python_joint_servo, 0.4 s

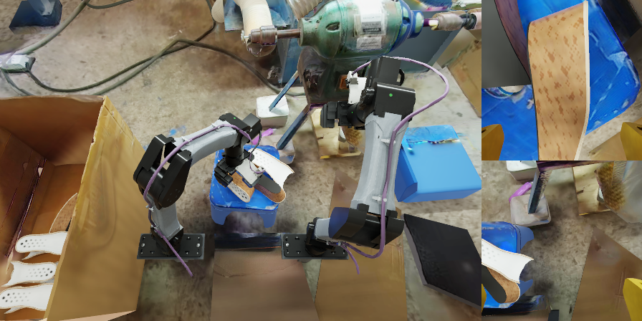R joints -14 77 97 -82 -7 -11, 278 -280 520, 48 0 -88, -2 -100 -2, 93. L joints -40 103 74 -65 5 90, 223 25 288, -10 -2 -99, -76 65 7, 78. Camera -182 5 1137, 47 0 -88, 0 -100 0
right.servo_j([-0.237, 1.346, 1.695, -1.434, -0.116, -0.187])
right.gripper.move(0.093)
left.servo_j([-0.700, 1.789, 1.288, -1.143, 0.079, 1.575])
left.gripper.move(0.078)

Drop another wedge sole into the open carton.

left.servo_j([-0.724, 1.837, 1.196, -1.028, 0.070, 1.538])
